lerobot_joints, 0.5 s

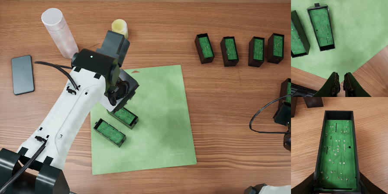R joints -38 95 26 28 -15 -13, 315 -440 38, 74 -24 -63, -32 -95 -2, 40. L joints -21 95 79 -66 14 -67, 295 96 169, 5 -24 -97, 71 -68 20, 4. Camera 45 49 863, 35 -1 -94, -2 -100 1
{"right_j1.pos": -37.6, "right_j2.pos": 94.7, "right_j3.pos": 26.0, "right_j4.pos": 28.4, "right_j5.pos": -15.0, "right_j6.pos": -12.9, "right_grip.pos": 42, "left_j1.pos": -21.1, "left_j2.pos": 95.4, "left_j3.pos": 79.2, "left_j4.pos": -66.0, "left_j5.pos": 13.7, "left_j6.pos": -66.6, "left_grip.pos": 4}

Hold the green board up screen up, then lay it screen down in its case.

{"right_j1.pos": -32.8, "right_j2.pos": 81.0, "right_j3.pos": 21.9, "right_j4.pos": 34.1, "right_j5.pos": -18.6, "right_j6.pos": -16.9, "right_grip.pos": 31, "left_j1.pos": -28.2, "left_j2.pos": 86.7, "left_j3.pos": 74.3, "left_j4.pos": -58.9, "left_j5.pos": 3.2, "left_j6.pos": -71.0, "left_grip.pos": 3}
